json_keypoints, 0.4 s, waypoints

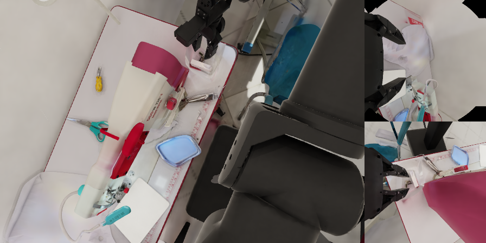R 274 -463 66, 10 32 -94, 95 -32 0, 40. L 272 332 214, 80 -22 -56, -26 -96 0, 108. Camera 96 -239 816, 18 3 -98, -90 -40 -18
{"right": {"points": [261.8, -502.0, 178.5, 245.8, -453.6, 65.8, 302.6, -472.4, 65.6]}, "left": {"points": [176.2, 358.6, 281.9, 254.9, 270.6, 214.5, 288.7, 394.1, 214.2]}}

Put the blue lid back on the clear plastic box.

{"right": {"points": [236.7, -476.5, 220.1, 220.6, -424.1, 108.1, 283.9, -449.5, 107.9]}}
